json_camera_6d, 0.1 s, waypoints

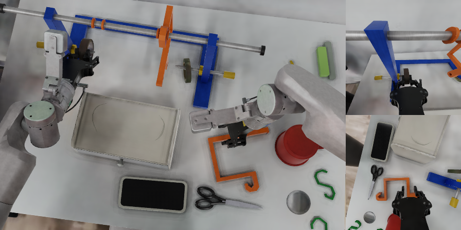R 127 44 1070, -33 30 90, -17 -95 25, 35. L -222 -148 1090, 17 -66 73, 99 14 -10, 18. Camera 1100, 0 -26 -97
{"right": {"position": [0.127, 0.044, 1.070], "rotation": [-0.928, 0.069, -0.365, -0.170, -0.953, 0.252], "gripper": 0.035}, "left": {"position": [-0.222, -0.148, 1.090], "rotation": [0.033, -0.735, -0.677, 0.985, 0.138, -0.101], "gripper": 0.018}}

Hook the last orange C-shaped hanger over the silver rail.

{"right": {"position": [0.127, 0.044, 1.070], "rotation": [-0.929, 0.071, -0.364, -0.172, -0.952, 0.253], "gripper": 0.034}, "left": {"position": [-0.225, -0.146, 1.097], "rotation": [0.034, -0.737, -0.674, 0.986, 0.137, -0.099], "gripper": 0.000}}
